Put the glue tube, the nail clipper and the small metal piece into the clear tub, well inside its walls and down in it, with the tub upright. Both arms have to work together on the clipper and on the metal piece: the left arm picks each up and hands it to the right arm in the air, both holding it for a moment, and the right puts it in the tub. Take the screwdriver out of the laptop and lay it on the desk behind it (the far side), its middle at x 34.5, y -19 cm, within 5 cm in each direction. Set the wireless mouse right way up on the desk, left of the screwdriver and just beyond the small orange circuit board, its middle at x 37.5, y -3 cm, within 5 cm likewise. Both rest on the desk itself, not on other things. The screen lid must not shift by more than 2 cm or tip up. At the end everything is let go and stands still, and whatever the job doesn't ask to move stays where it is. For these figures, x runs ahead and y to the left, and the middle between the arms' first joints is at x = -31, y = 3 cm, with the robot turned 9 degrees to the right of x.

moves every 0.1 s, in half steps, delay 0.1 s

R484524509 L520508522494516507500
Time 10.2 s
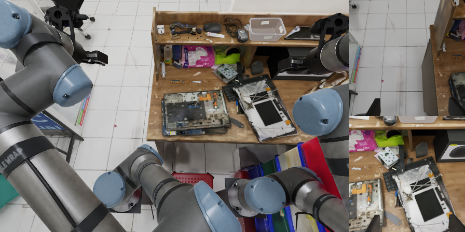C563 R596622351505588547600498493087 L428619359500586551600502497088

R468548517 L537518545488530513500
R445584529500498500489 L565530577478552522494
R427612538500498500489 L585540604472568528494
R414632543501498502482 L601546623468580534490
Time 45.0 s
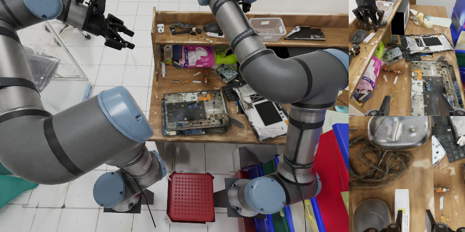C563 R556664446500600500489500401032 L460626392578562509511499401066

R504552499
R502540499
R502528499
R502516499
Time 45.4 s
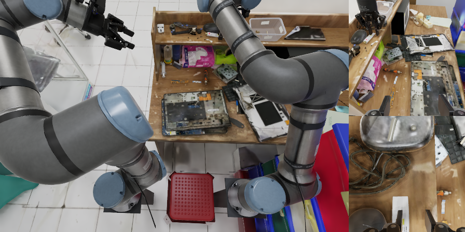C563 R556669446500600500489500401032 L460626392578562509511499401066

R500508500
R500506500
R500506500
R500504500
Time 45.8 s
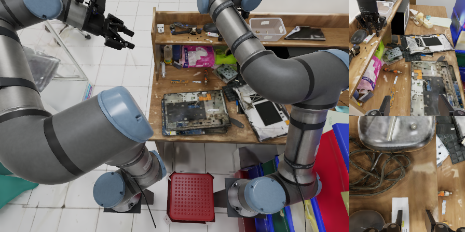C563 R556669446500600501489501401032 L460626392578562509511499401066

R500504500
R500504496
R500502494
R499502487
R500502483
R499502481
R497502482
R497502486
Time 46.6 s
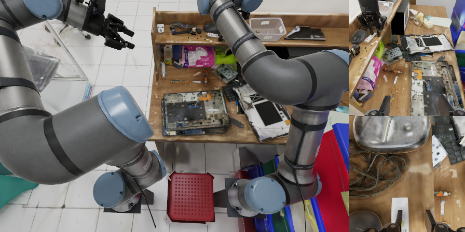C563 R557669444500600501489501401033 L460626392578562509511499401066

R496502491
R498502494
R499502496
hold
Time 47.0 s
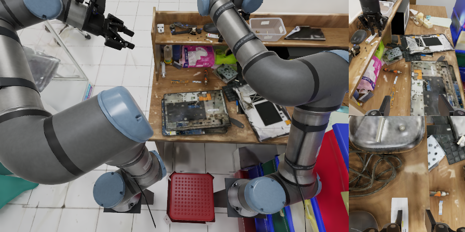C563 R556669443500600500489500401033 L460626392578562509511499401066

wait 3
R498490501
R498476501
R476472510
R455470522
R433476533
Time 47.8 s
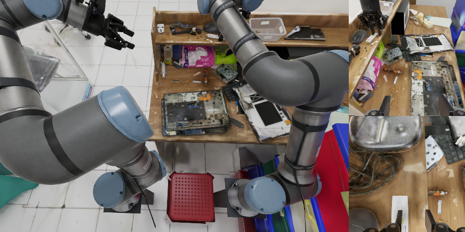C563 R556667443500600500489500401033 L460626392578562509511499401066

R417480540
R424494537
R436508530
R457524521
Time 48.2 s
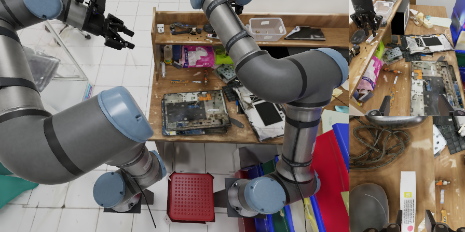C563 R547665447500600500489500401033 L460626392578562509511499401066

R473538513
R486534508
R491526506
R496518501497498499468
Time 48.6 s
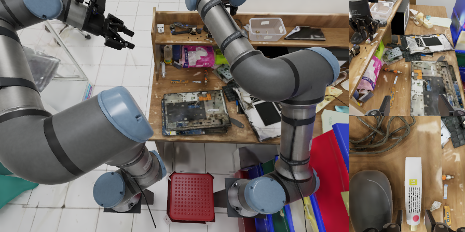C563 R543667449500600501489500401033 L460626392578562509511499401066

R498512501497498499468
R498508501497498499468
R499504503
R499502503500500500482
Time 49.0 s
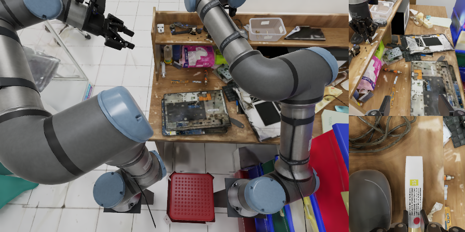C563 R543669449500600500489500401016 L460626392578562509511499401066

R499502503500500500488
R500502500500500500488
R500502500500500500488
hold
R500488500
R500474500
R500474500
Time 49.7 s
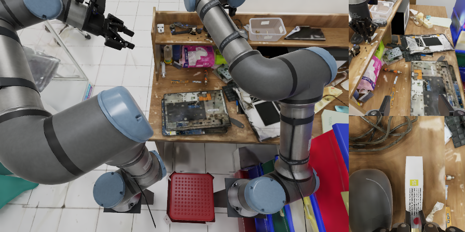C563 R543669449500600499489499401013 L460626392578562509511499401066

R500476500
R500484500
R500492500
R500496500
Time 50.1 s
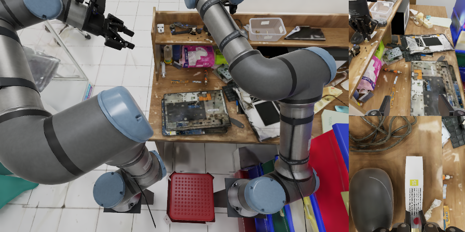C563 R543666449500600499490499401013 L460626392578562509511499401066

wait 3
R500468500
R500436500
R532408500
R563394501500498500490
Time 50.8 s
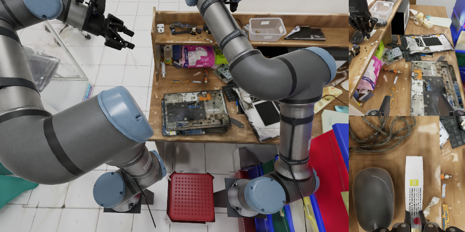C563 R543662449500600500489500401013 L460626392578562509511499401066

R606414501500496500490
R641434502500494500490
R664456501500492500490
R677470501500490500490
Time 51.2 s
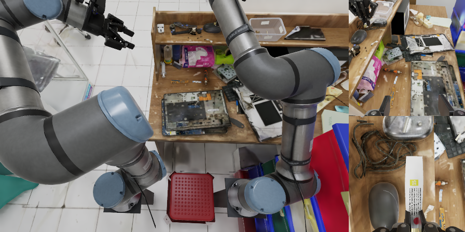C563 R553652449500600500491500400013 L460626392578562509511499401066

R683474500500490500490
R688476501500490500490
R688478501500490500490
R690482502500490500490
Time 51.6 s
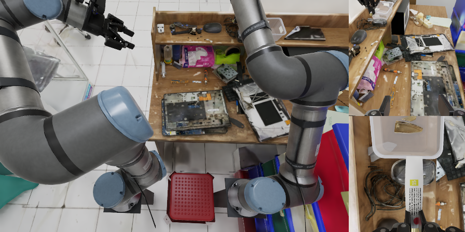C563 R575648450500600500495500400013 L460626392578562509511499401066

R679512502500492500490
R669536502500492500490
R623568501
R582596500
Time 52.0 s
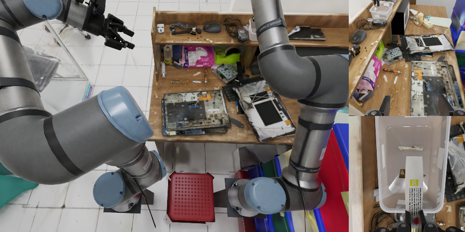C563 R596648450500600500498500400013 L460626392578562509511499401066

R547604499
R523598499
R512570497
R507546497
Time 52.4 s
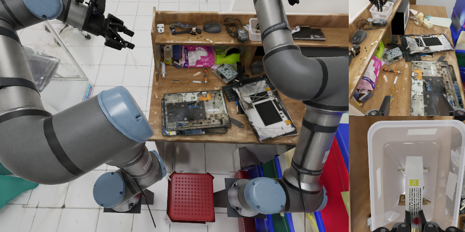C563 R604662450500600500500500400013 L460626392578562509511499401066

R504524499500500500520
R504510499500500500520
R502502499500500500520
R502500499500500500520
